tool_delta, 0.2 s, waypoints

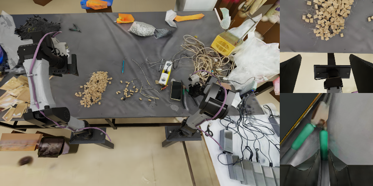R 375 884 458, -29 76 58, 89 -2 46, 14. L -392 586 421, -2 90 43, 100 0 4, 87. Camera 897, -1 89 46, 100 1 0

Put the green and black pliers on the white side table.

R493494485502498502486 L500500500
